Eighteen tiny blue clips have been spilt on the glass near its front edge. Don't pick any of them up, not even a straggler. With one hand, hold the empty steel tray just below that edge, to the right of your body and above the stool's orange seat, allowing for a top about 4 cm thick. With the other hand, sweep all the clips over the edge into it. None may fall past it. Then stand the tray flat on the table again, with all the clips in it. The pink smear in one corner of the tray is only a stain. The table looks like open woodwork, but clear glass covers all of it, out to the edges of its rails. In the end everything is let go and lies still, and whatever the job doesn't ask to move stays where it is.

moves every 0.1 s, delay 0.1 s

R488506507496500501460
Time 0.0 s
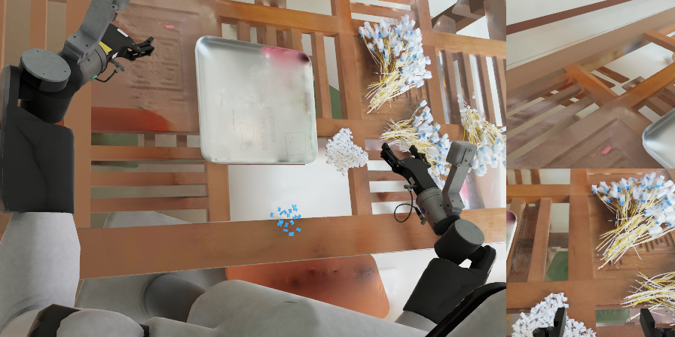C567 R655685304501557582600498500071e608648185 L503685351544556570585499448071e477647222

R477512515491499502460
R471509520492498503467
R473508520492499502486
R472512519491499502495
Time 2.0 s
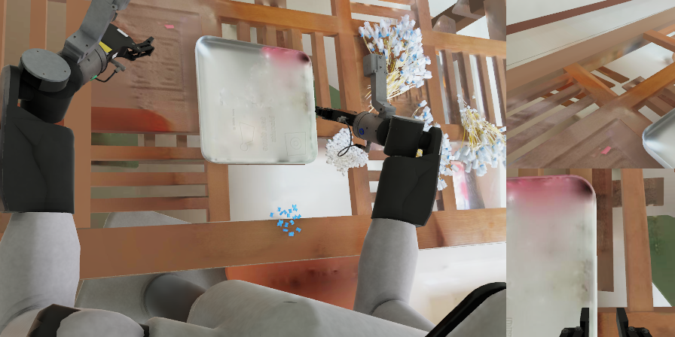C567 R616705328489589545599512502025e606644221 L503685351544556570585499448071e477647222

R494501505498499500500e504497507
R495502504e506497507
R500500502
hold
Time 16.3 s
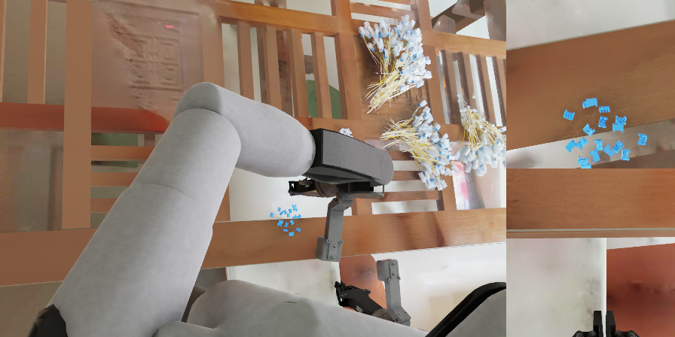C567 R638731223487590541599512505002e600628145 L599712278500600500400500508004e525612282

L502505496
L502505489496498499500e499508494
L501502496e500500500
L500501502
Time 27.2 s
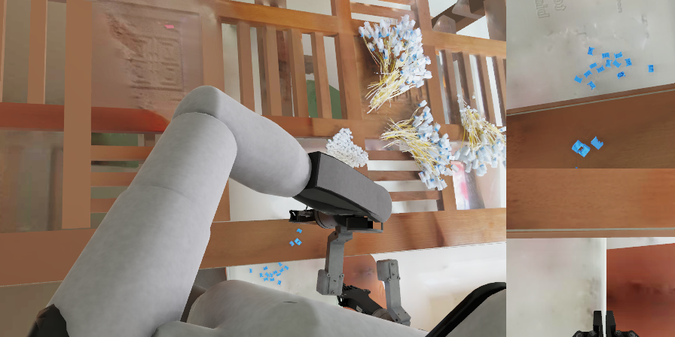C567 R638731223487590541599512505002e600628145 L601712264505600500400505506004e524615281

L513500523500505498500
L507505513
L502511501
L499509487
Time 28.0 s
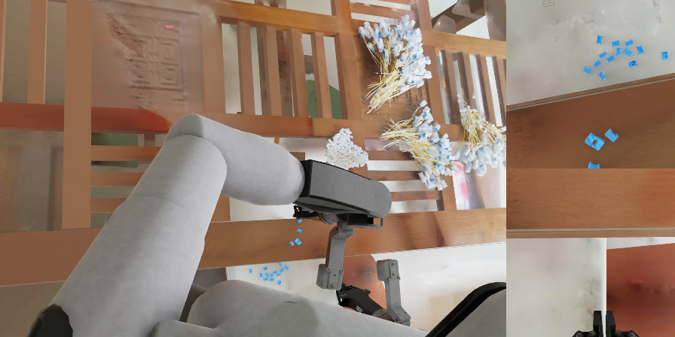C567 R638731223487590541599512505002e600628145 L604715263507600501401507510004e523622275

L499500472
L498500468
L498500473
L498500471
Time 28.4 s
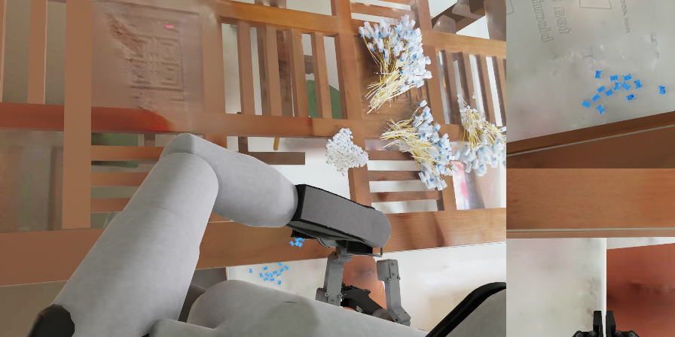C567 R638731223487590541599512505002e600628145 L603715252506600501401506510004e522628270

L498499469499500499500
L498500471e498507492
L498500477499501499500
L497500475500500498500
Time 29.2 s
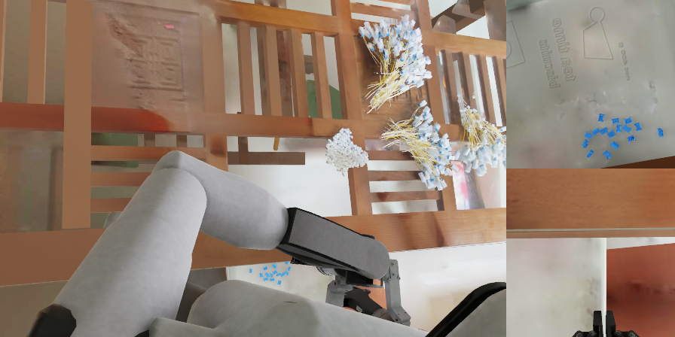C567 R638731223487590541599512505002e600628145 L601712242508600499401508510004e519631267

L492500534501498503500e500481524
L492500541503498503500
L491500536501498502500
L492500533501497502500
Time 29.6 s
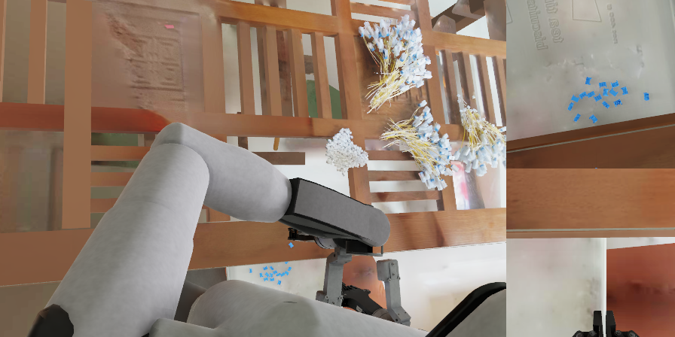C567 R638731223487590541599512505002e600628145 L598711255504600499400504507004e519626274

L495500521e502485514
L496499516500498502500e505482514
L495499521502499503500
L497499519
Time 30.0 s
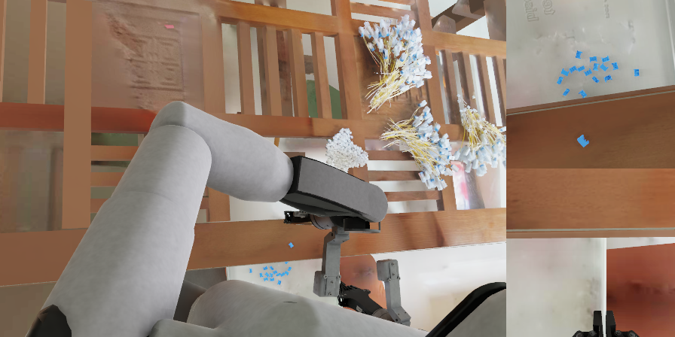C567 R638731223487590541599512505002e600628145 L596711263502600499400502504004e518621279

L497500513501499501500
L498493513e502485511
L499486514e502480514
L500489514
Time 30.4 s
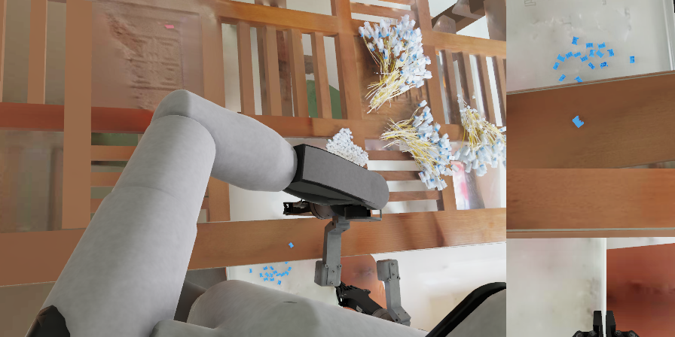C567 R638731223487590541599512505002e600628145 L595709268500600499400500503004e518618282

L499497505
hold
hold
hold
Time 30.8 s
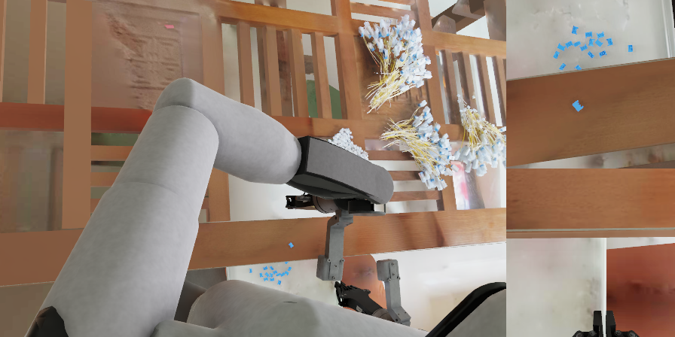C567 R638731223487590541599512505002e600628145 L595707270500600501400500503004e519615283

L502504486500498500500
L505509472500496500500
L505508472499498500500
L505507472499497500500e513502492
L507509469500496500500e515503489
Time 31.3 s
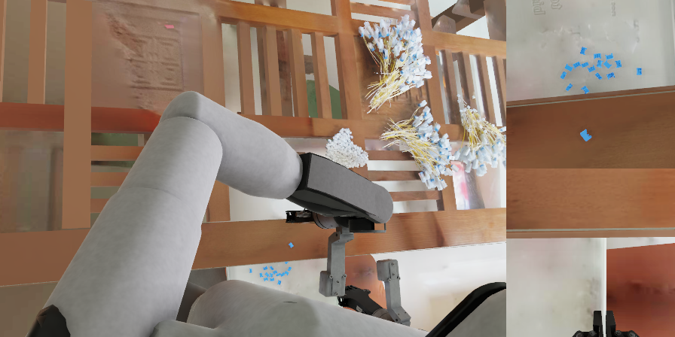C567 R638731223487590541599512505002e600628145 L596710261500600500400500498004e521618280

L506507476500498500500
L502509488
L500512498
L501508490
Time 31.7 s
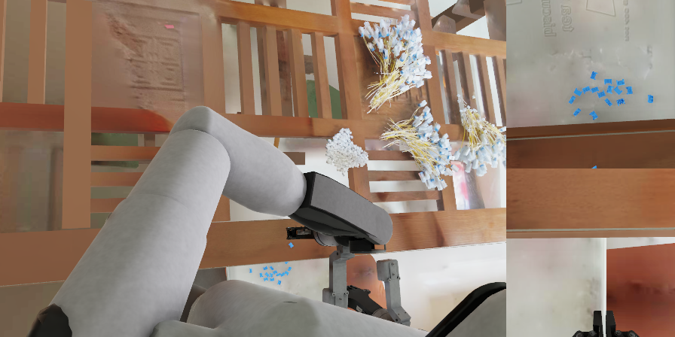C567 R638731223487590541599512505002e600628145 L598714255500600501400500495004e523621276

L501503480
L502501467498500499500
L503500461499500497500e493525473
L503500460498500496500
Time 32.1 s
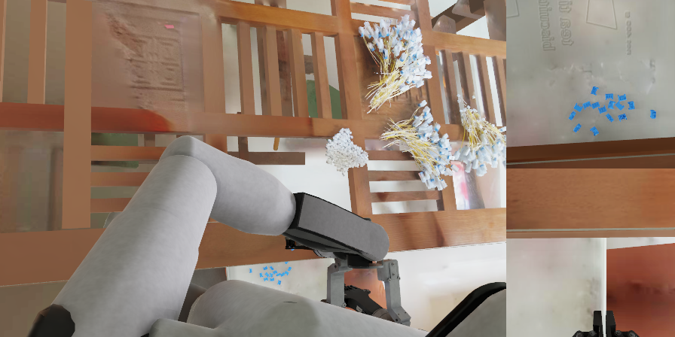C567 R638731223487590541599512505002e600628145 L598715248501600502400501495004e521628269

L502499465498500496500
L501492492
L499485513
L498489530500500501500
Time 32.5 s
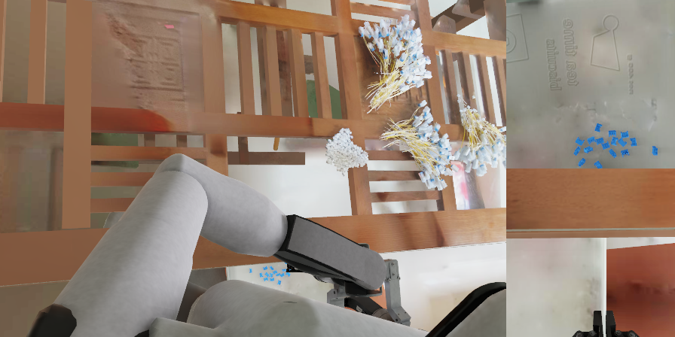C567 R638731223487590541599512505002e600628145 L599713239505600500400505495004e520632266

L497495531500500502500
L497499526e504483518
L498500521501499502500e507481518
L498499523503500503500
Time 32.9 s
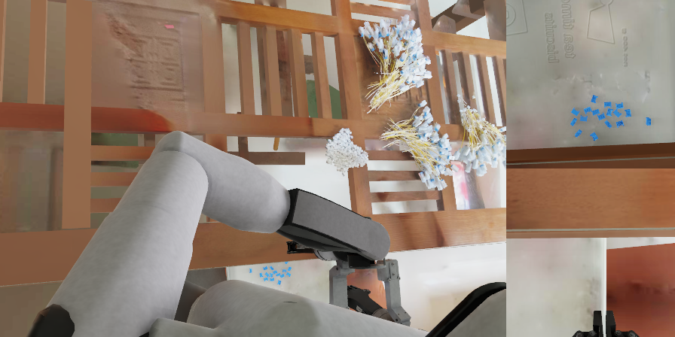C567 R638731223487590541599512505002e600628145 L597711248503600499400503495004e519628272

L499499516
L500499509
L500493509e505484513
L500486512e505478518
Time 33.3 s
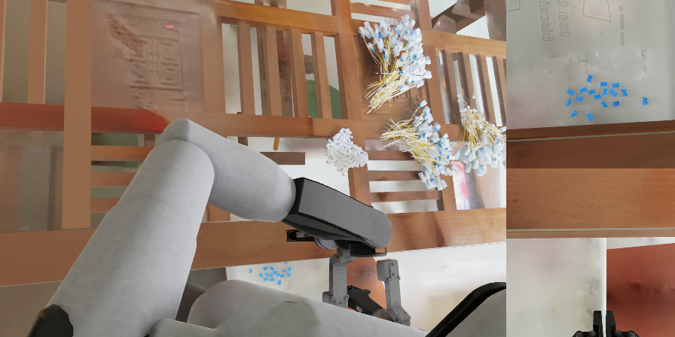C567 R638731223487590541599512505002e600628145 L597711253500600500400500494004e520624275

L501489514
L501496506
hold
hold
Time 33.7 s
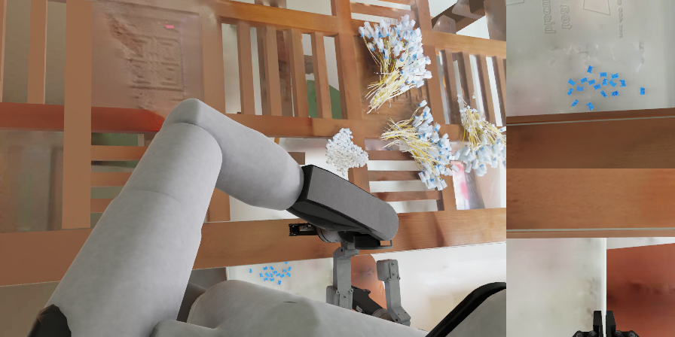C567 R638731223487590541599512505002e600628145 L597708256500600501400501495004e520619279

hold
R500500488 L494497506499497500500
R501500475 L488493511498493500500
R501501463 L483489519498489500500
R501501460 L480487522498487499500e478483522
R500501468 L484489518498490499500e484479520
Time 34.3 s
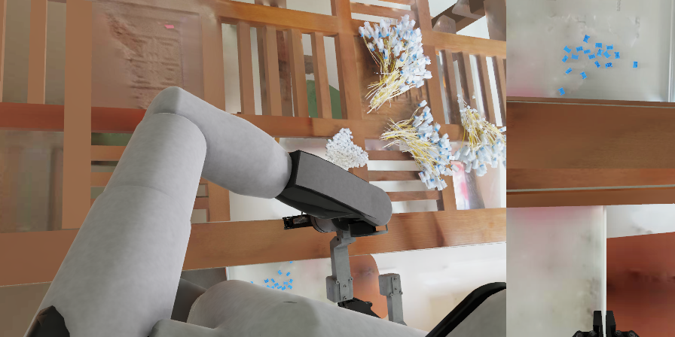C567 R639730216487590542599511506002e599625142 L592705260500600498401500486004e516619282

R500499468 L482489524500490500500
R500497466 L479488524499487499500
R501498468 L482489521499489499500
R500485479 L482490519498489499500e479482513
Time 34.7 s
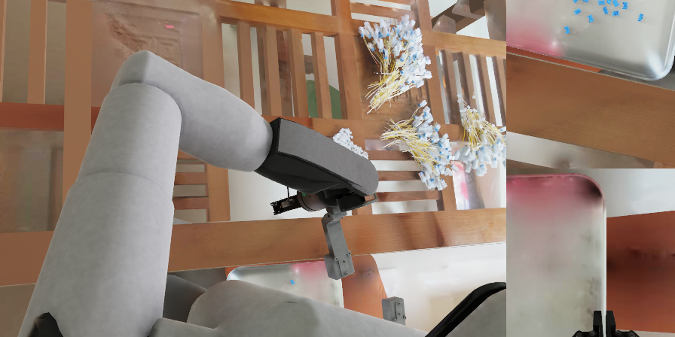C567 R639730202487590542599511506002e597619137 L584700269502600496406500467004e505613290

R500471488 L480489521497487499500e476479514
R500472491 L480490526500489499500
R499471494 L482492521499489499500
R499466497 L481492520498487499500
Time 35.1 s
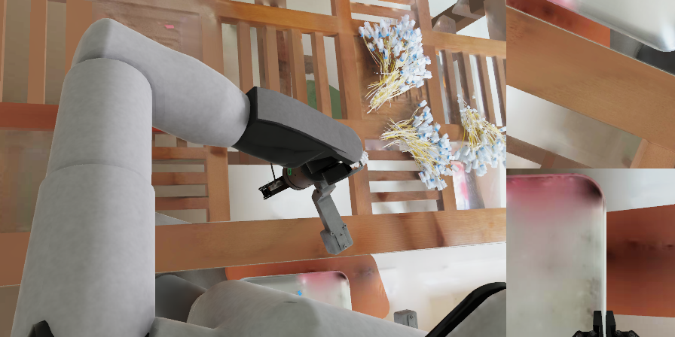C567 R640720197487590542599512505002e594613133 L576696277504600493413500451004e495607294

R500468498 L483493520499488499500e477488505
R499470504 L484494517499488498500e478488504
R498469512 L483493519500488498500
R499473514 L484495516500489498500
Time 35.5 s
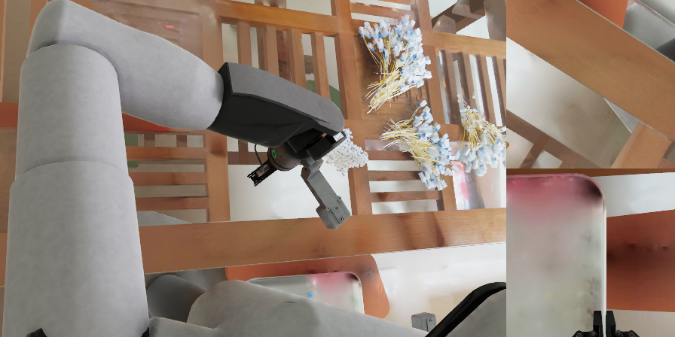C567 R640707199487590541599512505002e592607130 L569694284508599492423501436004e486604295

R498485521 L487496514500489498500
R497493530 L486497513499489498500
R497495539 L486497514499489498500
R499496528 L491498509499492499500
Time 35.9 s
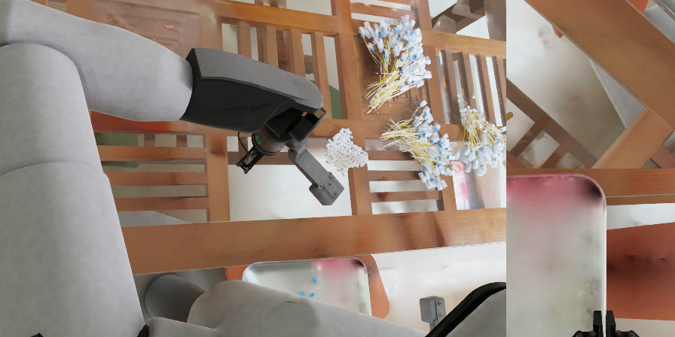C567 R639701208487591540599512504002e594608131 L563692291512599493434502425004e477604293

R499498528 L491498509499492498500
R498500533 L489497512499490498500
R497498541 L485498515499489498500
R498497529 L491498510500493498500
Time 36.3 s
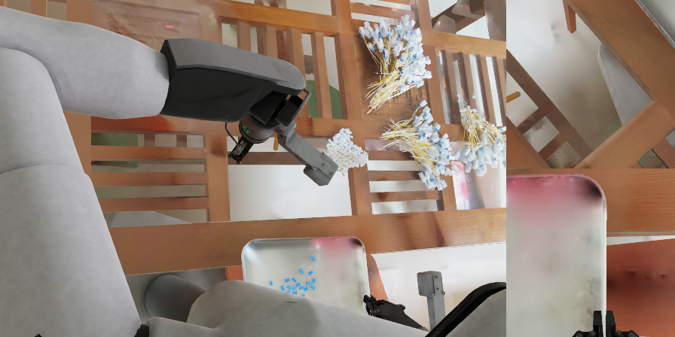C567 R638701220487591540599512504002e599614134 L558691296515599493445503417004e470604291

R499498528 L489499509500492499500
R498500533 L488498511499490498500
R498498540 L485499515499488498500
R499498528 L490499510500492499500
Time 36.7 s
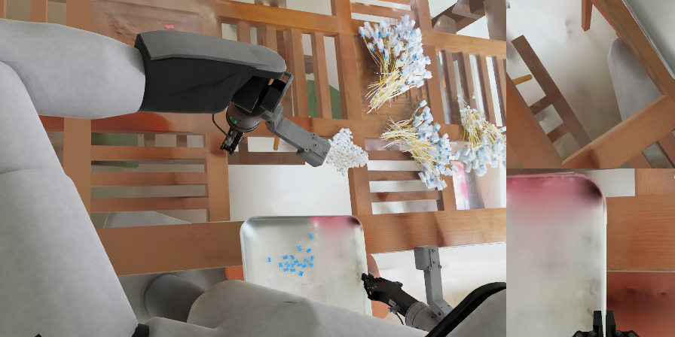C567 R637701232487591541599512505002e604621139 L554690300518598495456503410004e464605289

R499498528 L490499509500493499500
R498500532 L488498512499490498500
R498498540 L485499516499488498500
R499498529 L490499510500492499500
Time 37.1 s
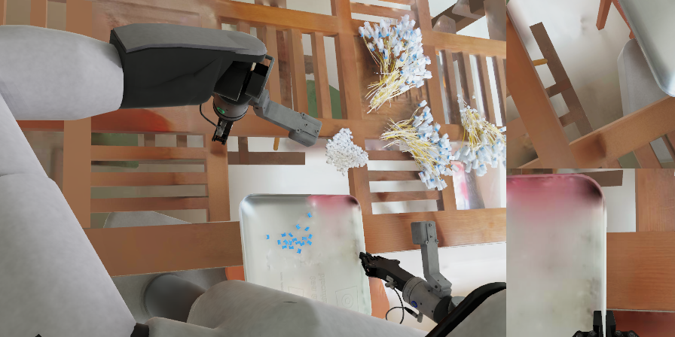C567 R637701244487590541599512505002e609628146 L549689305521598497469503405004e459605286

R498498529 L489500510500492499500
R497500532 L488499512499490498500
R496498539 L484499516499489498500
R498498528 L489499511500492499500
